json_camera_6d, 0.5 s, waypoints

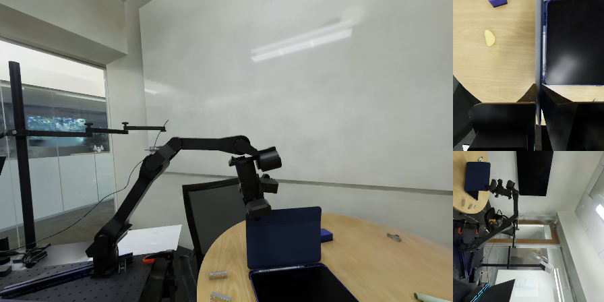R 97 211 579, 24 95 22, 10 20 -98, 2. Camera 436, -4 -100 -7
{"arm": {"position": [0.097, 0.211, 0.579], "rotation": [0.966, -0.256, 0.046, 0.099, 0.197, -0.975], "gripper": 0.002}}

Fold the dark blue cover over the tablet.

{"arm": {"position": [0.100, 0.211, 0.548], "rotation": [0.967, -0.252, 0.038, 0.101, 0.242, -0.965], "gripper": 0.000}}
